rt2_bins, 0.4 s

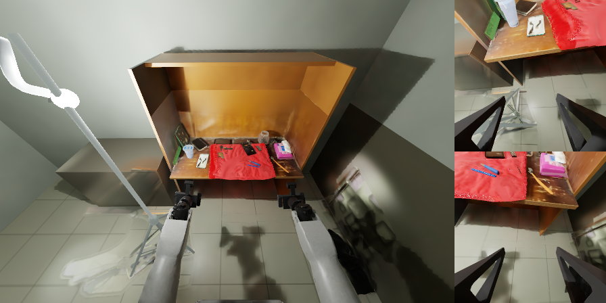R 591 -281 42, 78 -7 -63, 2 -99 13, 89. L 597 277 50, 79 7 -61, -2 -99 -14, 89. Base. Camera 155 60 785, 74 0 -67, 0 -100 0

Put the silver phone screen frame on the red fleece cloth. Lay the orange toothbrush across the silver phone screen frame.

0 128 128 150 128 128 128 2 128 128 150 128 128 128 2 128 128 128
